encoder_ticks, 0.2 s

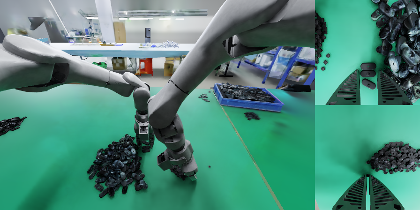R joints 46 8 -137 -110 109 -60 -1, 187 -136 22, 5 -40 -92, 99 11 0, 7. L joints -28 26 125 -84 6 -28 -56, 353 91 17, 0 0 -100, -9 100 0, 51. Base. Camera -117 23 593, 84 1 -54, 1 -100 0
2576,2138,487,798,3288,1367,2033,7,1724,2347,3467,1097,2113,1726,1412,51,0,0,2048

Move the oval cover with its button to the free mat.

2576,2137,487,797,3289,1367,2033,5,1724,2347,3467,1097,2113,1726,1412,53,0,0,2048
